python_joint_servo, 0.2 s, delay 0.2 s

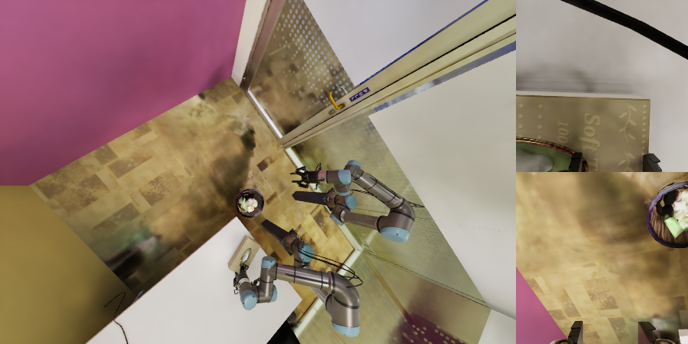R joints 104 -90 102 -131 -71 -53, 525 78 1005, 36 44 -82, -91 36 -21, 50. L joints 135 -86 115 -118 -90 28, 235 707 801, -1 0 -100, -30 95 0, 53. Camera 806 511 1909, -12 -28 -95, -60 -75 29
right.servo_j([1.817, -1.566, 1.777, -2.290, -1.231, -0.926])
right.gripper.move(0.050)
left.servo_j([2.360, -1.503, 2.009, -2.066, -1.568, 0.486])
left.gripper.move(0.053)

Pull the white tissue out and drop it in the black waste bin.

right.servo_j([2.020, -1.375, 1.657, -2.282, -0.986, -0.996])
left.servo_j([2.216, -1.431, 1.923, -2.056, -1.569, 0.343])
left.gripper.move(0.013)
